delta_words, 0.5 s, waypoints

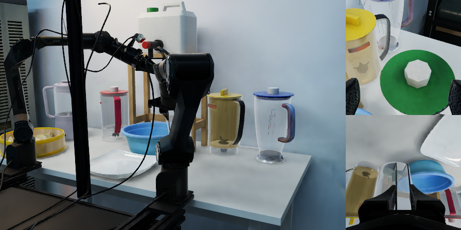R -5 220 1163, 7 73 68, -100 3 6, 23. L -62 72 1271, 89 45 -5, -7 2 -100, 73. Camera 421, 0 18 98, 100 1 0

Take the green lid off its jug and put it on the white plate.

R left 34 up 14 away 17 tipaway 3 ccw 7 tipleft 2 close 23 L right 1 down 15 near 2 tipaway 1 cw 3 tipleft 7 open 1
